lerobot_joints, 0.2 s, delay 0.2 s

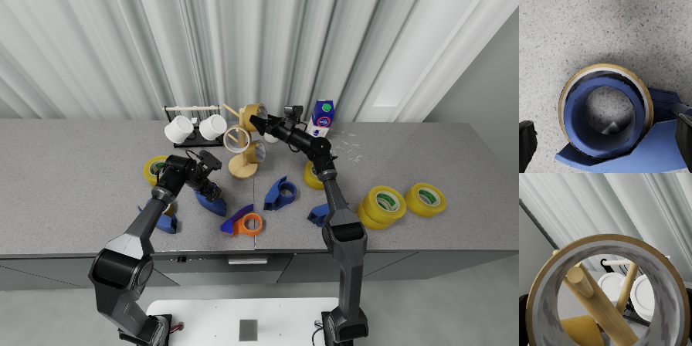R joints 10 129 -130 89 45 -51, 570 -32 289, 59 80 5, 70 -48 -53, 91. L joints -19 106 -98 -3 69 25, 422 157 99, 34 -12 -93, -64 -76 -13, 99. Camera 0 1 783, 57 -5 -82, -2 -100 4
{"right_j1.pos": 10.0, "right_j2.pos": 129.0, "right_j3.pos": -129.5, "right_j4.pos": 89.2, "right_j5.pos": 44.6, "right_j6.pos": -51.4, "right_grip.pos": 91, "left_j1.pos": -19.4, "left_j2.pos": 105.7, "left_j3.pos": -97.6, "left_j4.pos": -3.4, "left_j5.pos": 69.0, "left_j6.pos": 24.5, "left_grip.pos": 100}

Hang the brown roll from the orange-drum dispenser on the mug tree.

{"right_j1.pos": 9.8, "right_j2.pos": 129.1, "right_j3.pos": -129.8, "right_j4.pos": 89.1, "right_j5.pos": 44.8, "right_j6.pos": -51.2, "right_grip.pos": 100, "left_j1.pos": -19.4, "left_j2.pos": 105.7, "left_j3.pos": -97.6, "left_j4.pos": -3.4, "left_j5.pos": 69.0, "left_j6.pos": 24.5, "left_grip.pos": 100}
